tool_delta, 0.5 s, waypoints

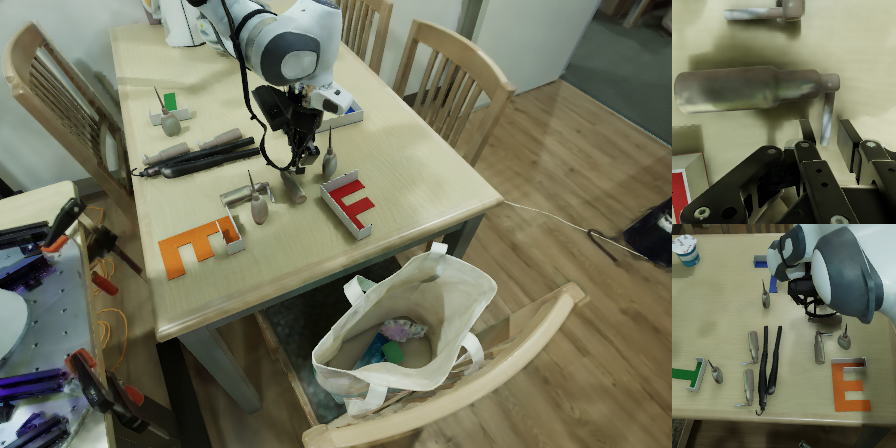R -87 564 629, -19 98 -10, -43 1 90, 24. Camera 584, 0 78 63, 100 0 0

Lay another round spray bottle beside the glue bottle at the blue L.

R503499500500500500501
